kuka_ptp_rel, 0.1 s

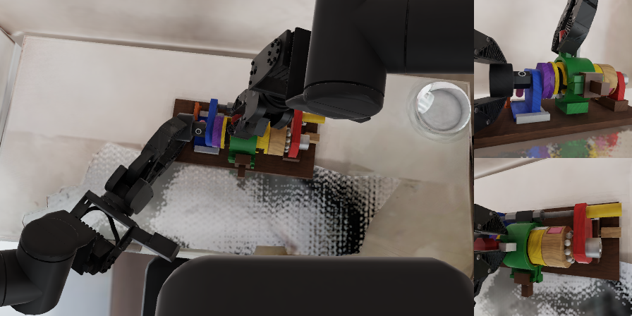R joints -97 -20 111 -104 96 -49 -4, 346 54 113, -2 34 -94, -100 4 4, 20. L joints 162 116 91 -112 -33 32 44, 340 155 63, 86 -50 -15, -17 0 -99, 44. Camera 135 36 855, 21 2 -98, 9 -100 0

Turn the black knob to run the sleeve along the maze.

R: PTP_REL {A1 -0.07, A2 -0.54, A3 0.13, A4 -0.47, A5 0.23, A6 0.11, A7 -0.06}
R: GRIP(0.0)
L: PTP_REL {A1 0.00, A2 -0.01, A3 0.00, A4 0.00, A5 0.00, A6 0.04, A7 -0.05}
L: GRIP(0.0)
